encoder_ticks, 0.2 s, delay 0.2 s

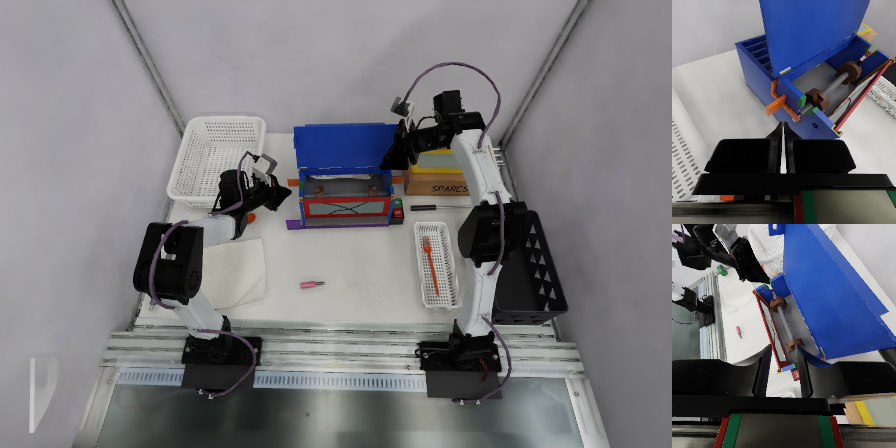R joints 7 123 125 -62 -59 -37, 451 -109 245, 15 89 -44, 92 -29 -28, 37. L joints -7 98 46 31 34 2, 432 165 124, 72 -64 -28, -62 -77 18, 0. Camera -171 2 960, 51 2 -86, 3 -100 0
2132,3445,3474,1343,1375,1626,37,1973,3161,2575,2399,2432,2066,0

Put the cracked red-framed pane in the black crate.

2239,3417,3378,1369,1433,1479,29,1973,3161,2575,2399,2432,2066,0
